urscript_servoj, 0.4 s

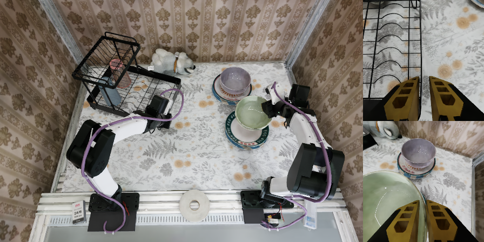R joints -16 79 50 -18 -24 -30, 372 -342 148, 70 22 -69, 36 -93 7, 10. L joints -32 98 55 -11 -7 -9, 363 104 64, 54 -20 -82, -34 -94 0, 16. Camera -162 8 948, 50 2 -87, -1 -100 -3
servoj([-0.2749, 1.3764, 0.8702, -0.3226, -0.4195, -0.5320]) # right
rq_move(228) # right
servoj([-0.5534, 1.7060, 0.9518, -0.1994, -0.1235, -0.1596]) # left
rq_move(212) # left

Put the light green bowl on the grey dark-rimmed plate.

servoj([-0.2773, 1.3780, 0.8702, -0.3570, -0.4361, -0.5077]) # right
rq_move(255) # right
servoj([-0.5310, 1.6760, 0.8951, -0.2104, -0.0997, -0.1251]) # left
rq_move(255) # left
